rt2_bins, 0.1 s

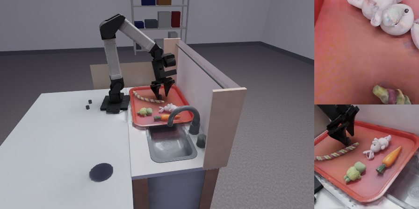R 252 29 27, 22 -39 -89, -90 -43 -4, 53. Camera 193 -913 524, 3 86 -51, 100 -4 0

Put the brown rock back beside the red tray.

0 130 129 139 129 125 128 68
